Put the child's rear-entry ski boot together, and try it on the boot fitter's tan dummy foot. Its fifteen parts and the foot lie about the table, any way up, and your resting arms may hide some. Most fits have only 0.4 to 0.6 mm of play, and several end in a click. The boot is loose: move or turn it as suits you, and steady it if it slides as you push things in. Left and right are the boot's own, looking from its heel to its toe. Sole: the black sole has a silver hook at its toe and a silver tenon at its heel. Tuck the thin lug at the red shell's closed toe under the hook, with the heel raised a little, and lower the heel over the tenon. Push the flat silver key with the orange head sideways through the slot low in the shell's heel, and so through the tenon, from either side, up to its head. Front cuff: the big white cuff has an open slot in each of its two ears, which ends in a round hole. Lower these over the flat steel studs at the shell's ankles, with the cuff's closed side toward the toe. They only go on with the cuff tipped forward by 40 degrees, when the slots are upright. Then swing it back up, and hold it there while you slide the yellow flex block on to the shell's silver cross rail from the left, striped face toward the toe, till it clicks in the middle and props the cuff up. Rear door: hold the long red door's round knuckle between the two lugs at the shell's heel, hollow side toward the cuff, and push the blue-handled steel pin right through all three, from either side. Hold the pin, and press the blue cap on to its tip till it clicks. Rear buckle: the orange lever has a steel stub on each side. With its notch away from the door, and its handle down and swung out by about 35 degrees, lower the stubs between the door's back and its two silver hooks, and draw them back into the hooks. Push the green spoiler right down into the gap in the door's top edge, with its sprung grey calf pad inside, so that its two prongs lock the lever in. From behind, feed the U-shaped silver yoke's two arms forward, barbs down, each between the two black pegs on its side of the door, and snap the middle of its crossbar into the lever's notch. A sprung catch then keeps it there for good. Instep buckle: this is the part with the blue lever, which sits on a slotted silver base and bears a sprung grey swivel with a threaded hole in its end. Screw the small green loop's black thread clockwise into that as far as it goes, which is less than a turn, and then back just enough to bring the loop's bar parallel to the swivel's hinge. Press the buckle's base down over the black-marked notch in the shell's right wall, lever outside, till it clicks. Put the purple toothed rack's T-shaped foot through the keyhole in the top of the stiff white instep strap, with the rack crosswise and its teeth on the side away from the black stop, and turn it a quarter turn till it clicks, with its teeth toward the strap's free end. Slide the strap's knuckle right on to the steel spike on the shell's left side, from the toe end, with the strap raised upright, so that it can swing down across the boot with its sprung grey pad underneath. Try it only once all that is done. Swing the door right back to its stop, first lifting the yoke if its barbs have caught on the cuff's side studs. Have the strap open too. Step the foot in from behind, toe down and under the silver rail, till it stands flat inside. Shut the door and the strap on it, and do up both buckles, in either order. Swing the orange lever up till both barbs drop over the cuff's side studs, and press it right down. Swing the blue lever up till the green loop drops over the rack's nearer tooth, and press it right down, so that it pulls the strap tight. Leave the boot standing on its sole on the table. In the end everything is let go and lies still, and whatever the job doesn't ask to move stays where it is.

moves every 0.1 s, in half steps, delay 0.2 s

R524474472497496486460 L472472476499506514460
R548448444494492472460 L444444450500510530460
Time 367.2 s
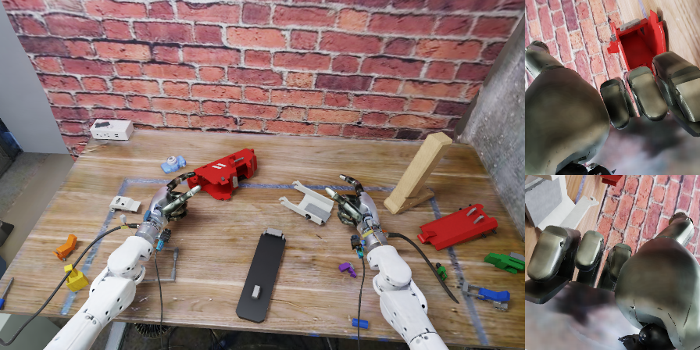C547 R551687410422482560450460423096e584660260 L454687413592487537473545585096e403659273

R571430427495492464479 L419424436503512538478
R570434421493492464500 L423428431501514538500
R564438419491490465500 L429434429499514538500
R564438421491490463500 L429432431499514538500
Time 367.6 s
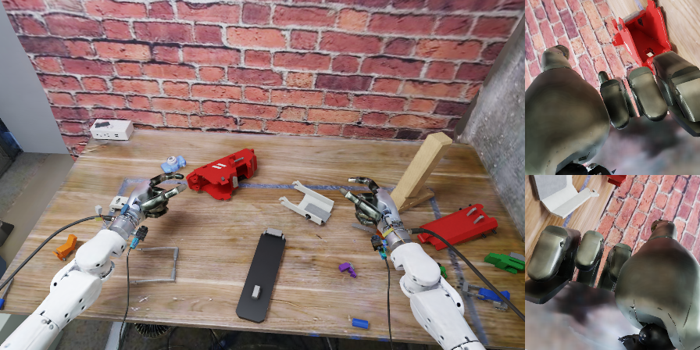C547 R562675399418499557447467422052e599652250 L442675403595507530470539587051e387648265

R564436421493490462500 L429432431499516538500
R560438421491490463500 L429434431499516540500
R560442421491490463500 L429438431499514540500
R558442422491490463500 L433440429499514538500e477440432
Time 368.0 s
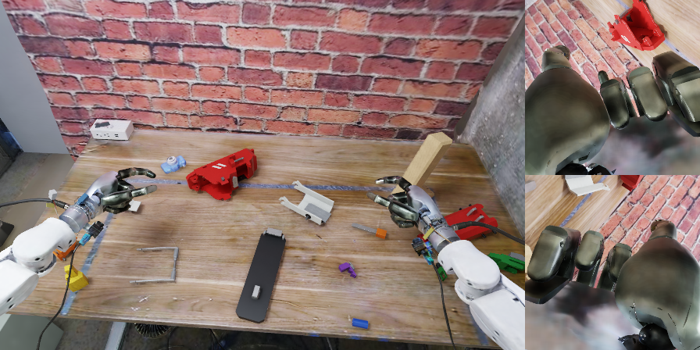C547 R576659383417524551444477420052e614631235 L426658390592534520470530591051e370627253

R560446421489490465500 L429442429497514538500e491476428
R562444421490492467500e501468432 L421430434498510534500
R565436423492492467500e495482436 L421420440502510534500
R567430425494494468500 L423422437502510534500
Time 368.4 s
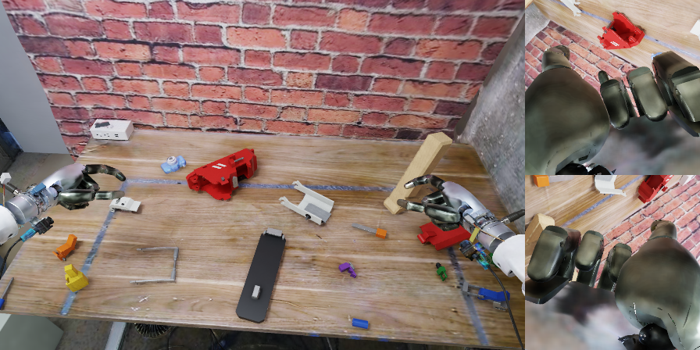C547 R587648368423548542446485417052e618619224 L413646376581557510473523593051e366617243

R543454457499498482500 L451452463501506520500
R517482485 L481478489502500506500
R502504496
hold
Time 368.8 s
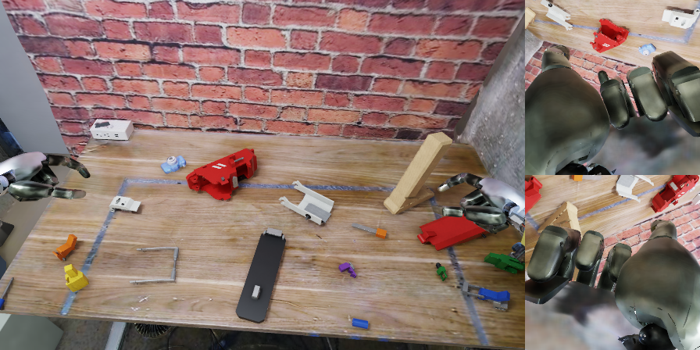C547 R594641361428556540446490416052e618617218 L405638370574566507473519594051e365615238

hold
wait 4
R478516498503490490540
R456532497509480479540
R442544496510474475526
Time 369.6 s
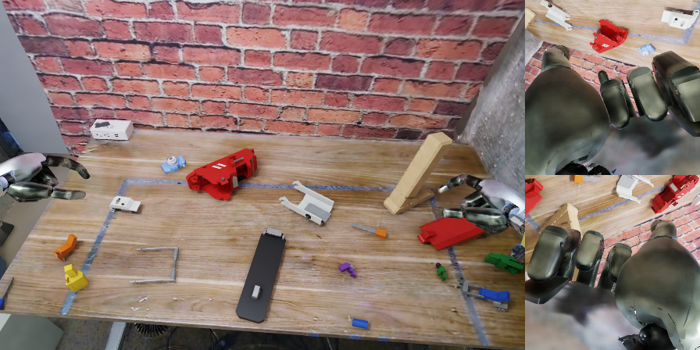C547 R592642360429559538449495414077e618617218 L405638370574566508473519594051e365615238

R438546497510472475509
R438546497508474475505
R440546496508474475500
R438544497510472475500
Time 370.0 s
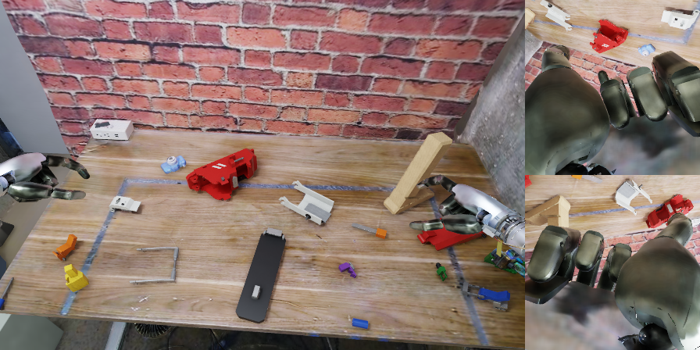C547 R583649360434568532464508407093e618616219 L405638370574566508473519594051e365615238

R440544496510474475500
R440544496508474475500e504504528
R440544496508474475500e502506530
R438536501510472477500
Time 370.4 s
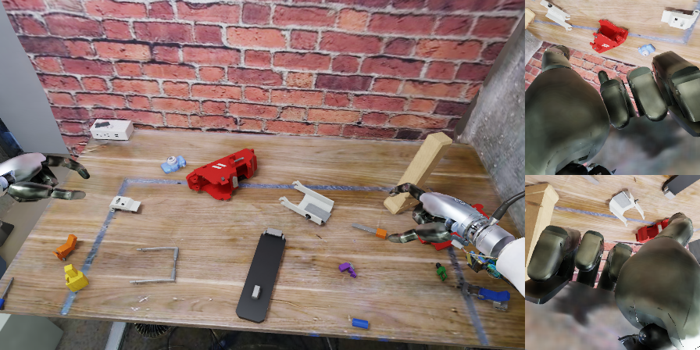C547 R571660359444579525486521403093e620614224 L405638370574566508473519594051e365615238

R436532501512472475500
R440538500512474473500
R438538499510474475500e503504538
R436540497510472475500e501508542
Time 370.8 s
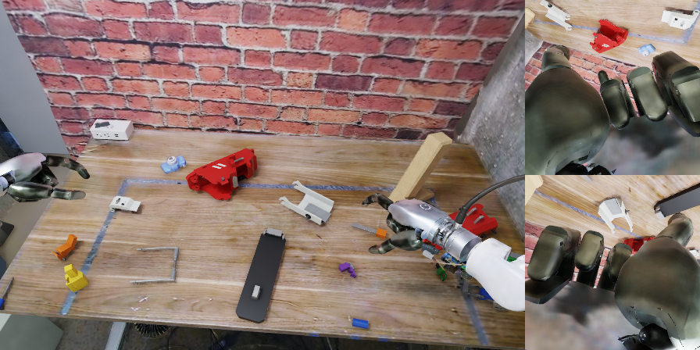C547 R560667359455586523508530405093e621613231 L405638370574566508473519594051e365615238

R436532501512472477500
R438528503512472475500
R440534498512472473500e504474560
R444538498512472471500e500514548
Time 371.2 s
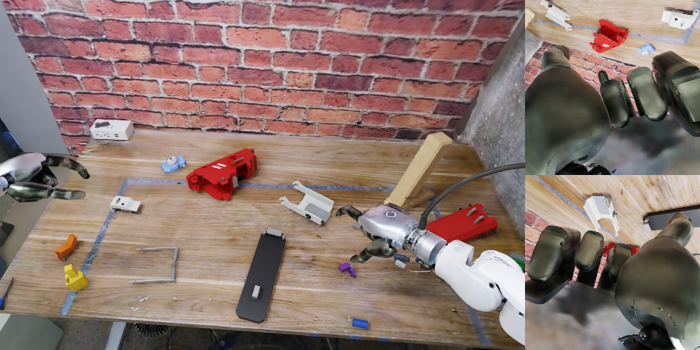C547 R550674359464590523527534410093e621612238 L405638370574566508473519594051e365615238

R440532502512474475500
R436520509514474477500
R430518509512474479500e474596526
R430520507513474481500e470590528
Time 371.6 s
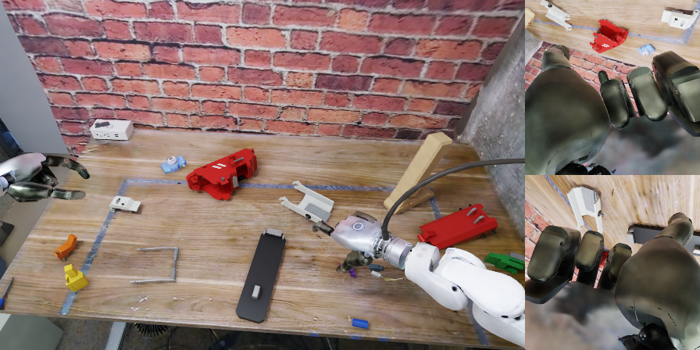C547 R539685357482595524554530421093e619619247 L405638370574566508473519594051e365615238

R430522507513476483500
R434526503512474479500
R434528501512474477500
R434528503512474479500
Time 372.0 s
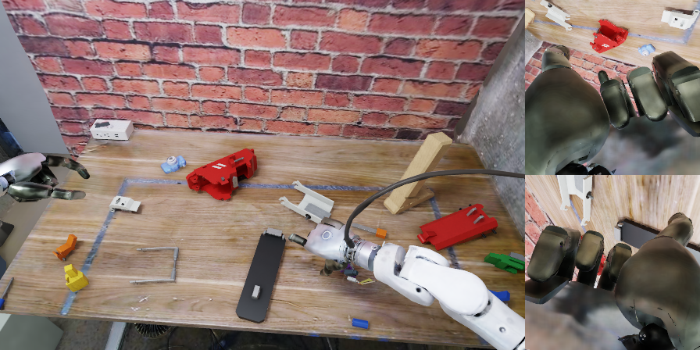C547 R528692358493595530571526435093e614632253 L405638370574566508473519594051e365615238

R432530501511474479500
R434532501510474477500
R434530501510474477500
R438526501511476479500
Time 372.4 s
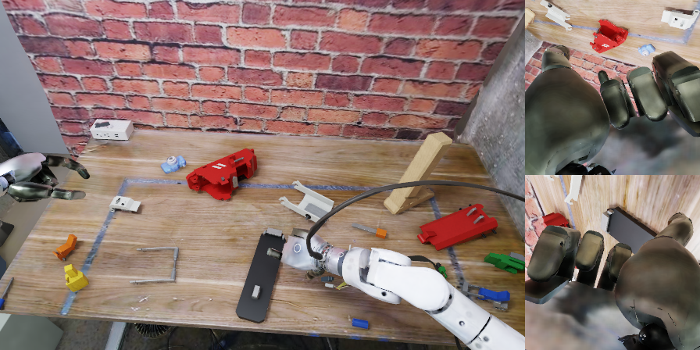C547 R518698357503593536584517448093e609639260 L405638370574566508473519594051e365615238

R446522500509478483500
R454516499507482487500
R472508502503490492500
R478506502504492494500
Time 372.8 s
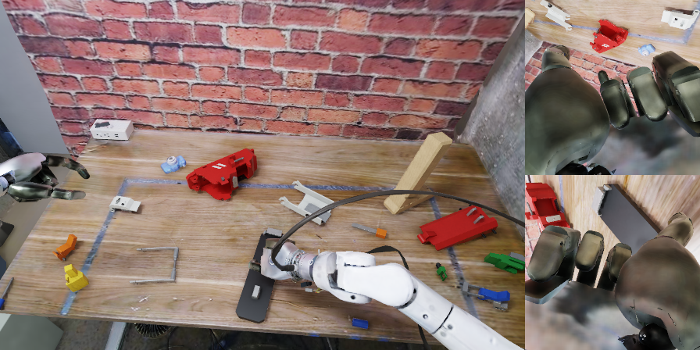C547 R508704357510590543592508463093e602644268 L405638370574566508473519594051e365615238

R480508503506492494500
R478510500504492494500
R480508497502492494500
R484506501504492494500
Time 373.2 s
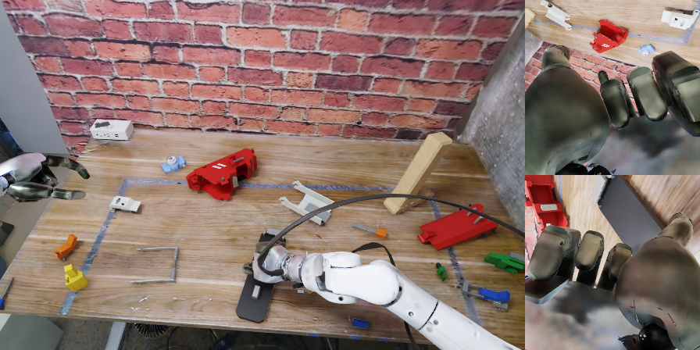C547 R506706357512588546594505467093e600645270 L405638370574566508473519594051e365615238

R484504501504494494500
R484506499502494496500
R484504499502494496500
R492500503
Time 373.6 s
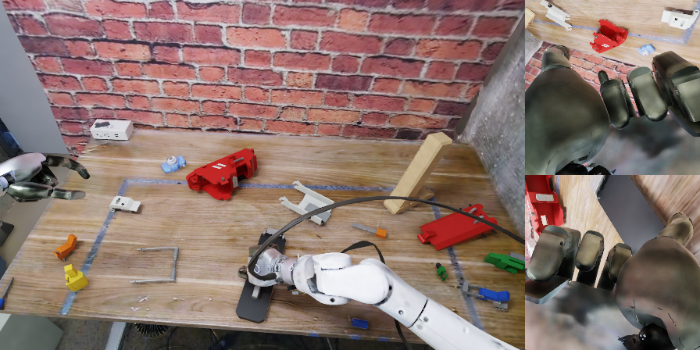C547 R503708357514587548596501471093e597646273 L405638370574566508473519594051e365615238

R494498502
hold
hold
hold
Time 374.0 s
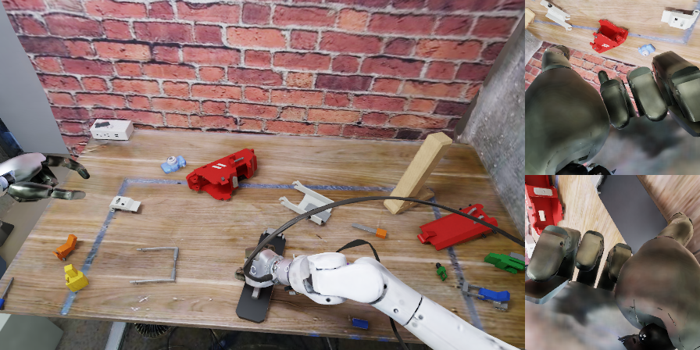C547 R502709357514586548596500472093e596647274 L405638370574566508473519594051e365615238

hold
R501512508
R501522514
R501526512
R498514506
R498512506
R501512508
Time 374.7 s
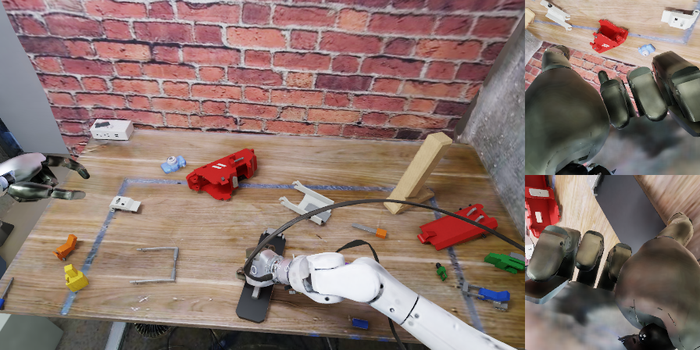C547 R502712359514586548596500472093e595647274 L405638370574566508473519594051e365615238

R501514508
R501512508
R501512508
R501512508
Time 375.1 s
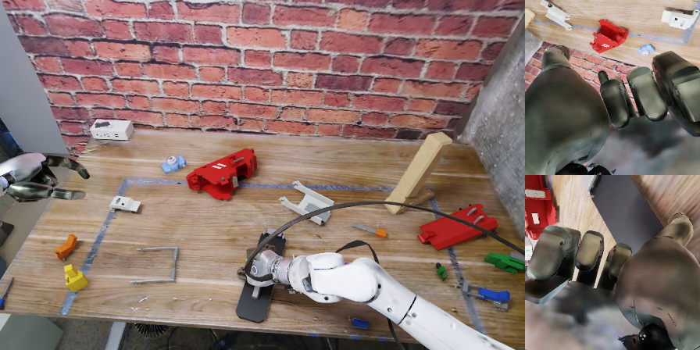C547 R503715361514586548596500472093e595648274 L405638370574566508473519594051e365615238

R500508504
R498502502500500502487
R498500502500500502487
R500500500500500500494
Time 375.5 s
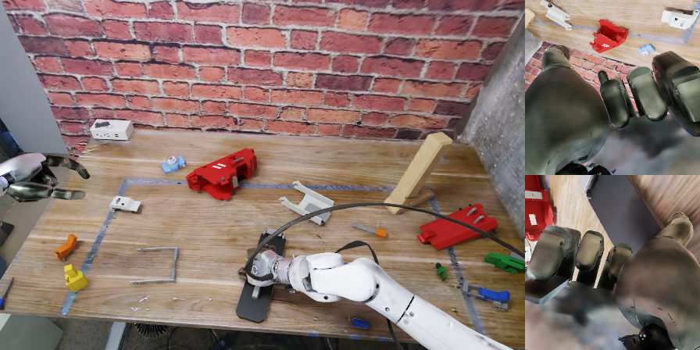C547 R503716362514586548596500472086e594648275 L405638370574566508473519594051e365615238

hold
hold
hold
R500500500500500500460
R500500500500500500460
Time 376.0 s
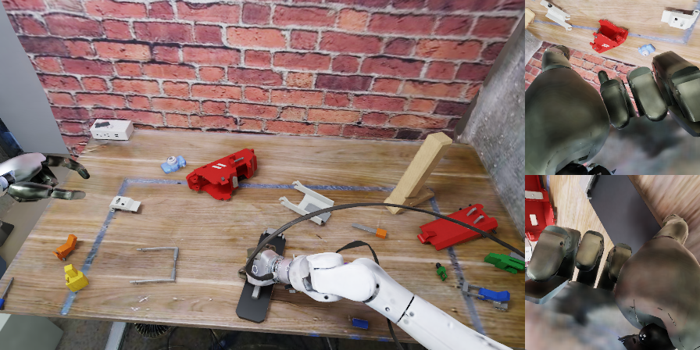C547 R503716362514586548596500472082e594648275 L405638370574566508473519594051e365615238

R500500500500500500460
R500500500500500500460
R500500500500500502460
hold
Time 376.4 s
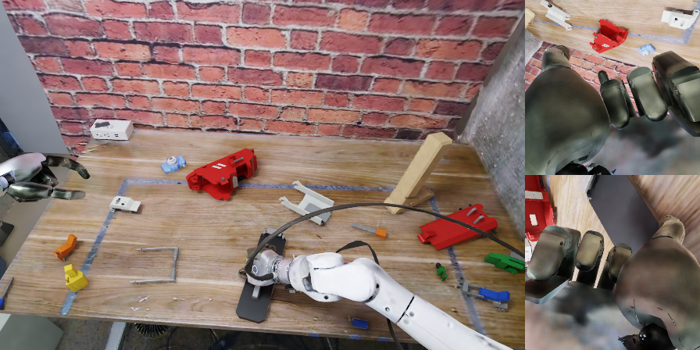C547 R503716362514586548596500472074e594648275 L405638370574566508473519594051e365615238

hold
hold
hold
hold
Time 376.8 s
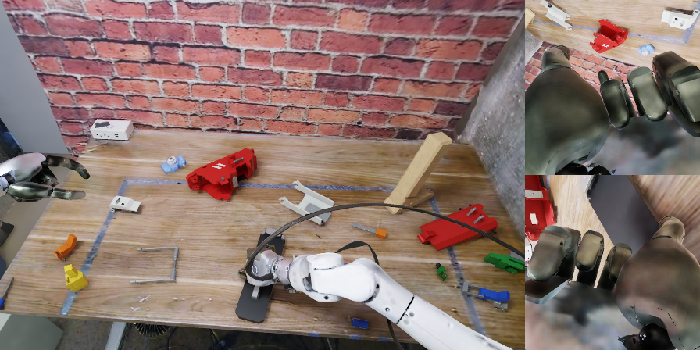C547 R502716362513587548596501473074e594648275 L405638370574566508473519594051e365615238

hold
R499458510
R497418518
R490396557504496500490
R486398587506496500490
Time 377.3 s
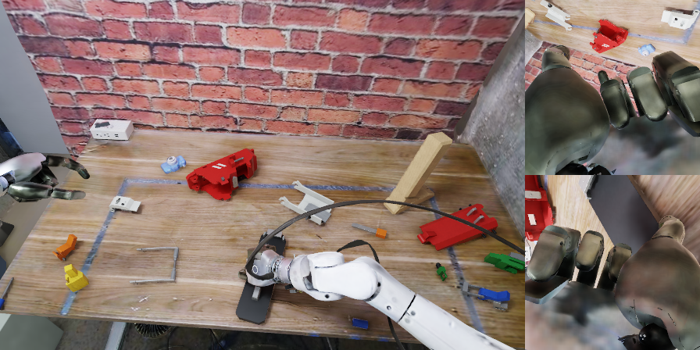C547 R502709362513588546596500473074e593645279 L405638370574566508473519594051e365615238

R481410602506496500490
R475414602506496502490
R475448596504496504490
R474480586
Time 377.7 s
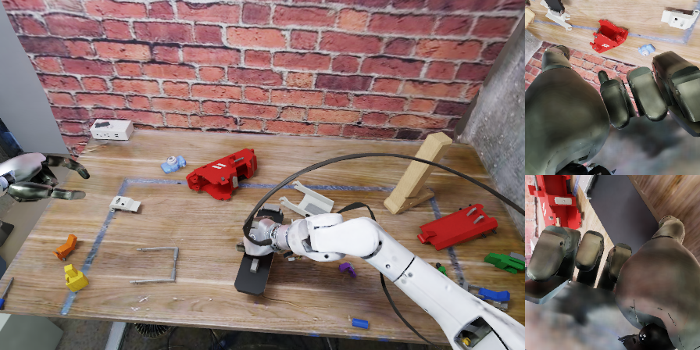C547 R500696379512587548597500475074e589640290 L405638370574566508473519594051e365615238

R481500572500496500490
R478516562
R478526562
R480532554502498502490
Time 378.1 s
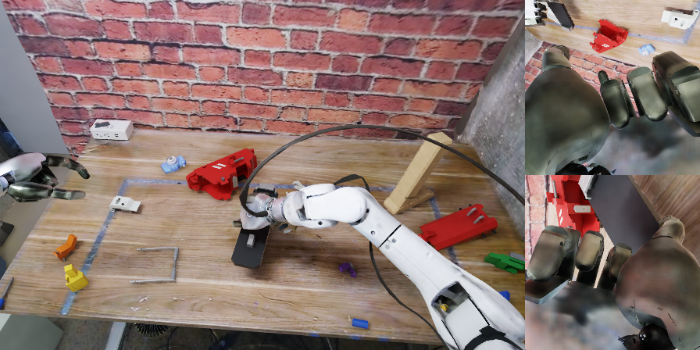C547 R498697391511587549597500477074e583636298 L405638370574566508473519594051e365615238

R484520533
R486514527500498500490
R486512529
R486510529
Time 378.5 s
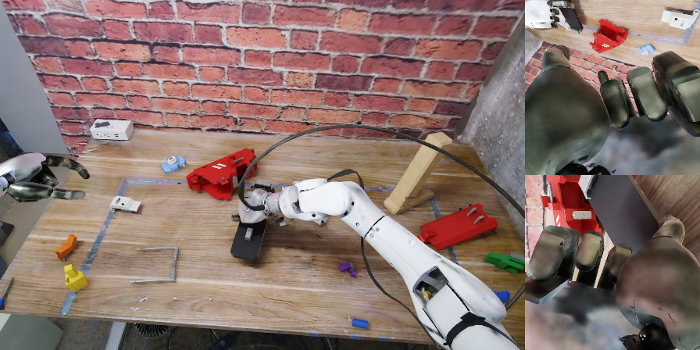C547 R497704399511587549598500478074e576635303 L405638370574566508473519594051e365615238

R486506525502498502490
R488504521
R489504517
R489502515
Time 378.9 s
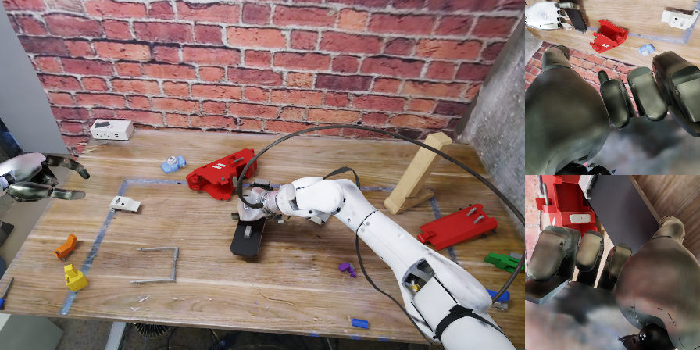C547 R496708403510587549598500479074e572633306 L405638370574566508473519594051e365615238

R489500515
R489500515
R489498515500498502490
R489494511
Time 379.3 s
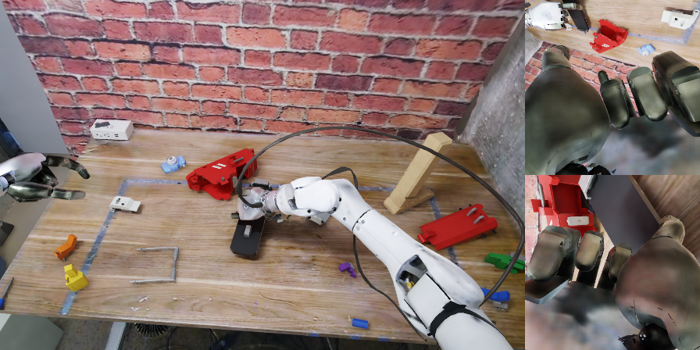C547 R495710405510587549598501479074e570633307 L405638370574566508473519594051e365615238

R491490509
R492490505
R492490505
R492492505
